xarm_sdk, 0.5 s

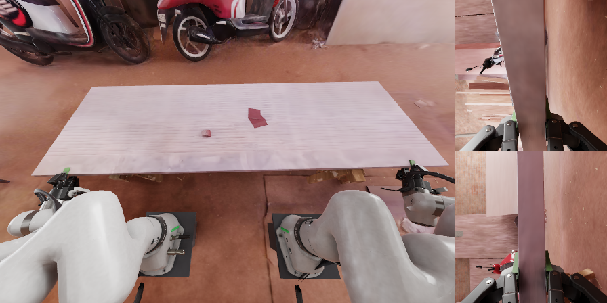R 354 -1063 -14, 93 -37 1, 0 -3 -100, 32. L 284 919 -14, 98 18 -2, -3 4 -100, 32. Camera 65 12 694, 45 0 -89, 1 -100 0
right.set_servo_cartesian([354.0, -1062.7, -14.1, -89.3, -1.4, -112.0])
right.set_gripper_position(295)
left.set_servo_cartesian([284.1, 919.0, -14.3, -91.1, 2.5, -79.6])
left.set_gripper_position(296)

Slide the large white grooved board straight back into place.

right.set_servo_cartesian([314.3, -1062.4, -11.0, -88.3, -1.0, -113.8])
right.set_gripper_position(4)
left.set_servo_cartesian([301.1, 939.5, 6.3, -88.8, 1.7, -79.1])
left.set_gripper_position(1)
